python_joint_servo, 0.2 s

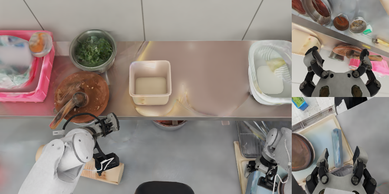R joints -126 52 80 -88 -112 -8 -75, 255 -427 98, -53 23 -82, 38 92 1, 81. L joints 69 66 -110 -106 89 -41 53, 375 201 498, 50 -7 -86, -30 92 -25, 119. Camera 144 0 1324, 38 5 -92, 3 -100 -5
right.servo_j([-2.199, 0.902, 1.397, -1.529, -1.960, -0.133, -1.302])
right.gripper.move(0.081)
left.servo_j([1.209, 1.161, -1.922, -1.847, 1.557, -0.715, 0.934])
left.gripper.move(0.119)

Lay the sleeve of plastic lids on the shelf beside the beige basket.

right.servo_j([-2.202, 0.931, 1.372, -1.537, -1.977, -0.086, -1.277])
right.gripper.move(0.082)
left.servo_j([1.169, 1.143, -1.821, -1.933, 1.480, -0.679, 0.899])
left.gripper.move(0.120)
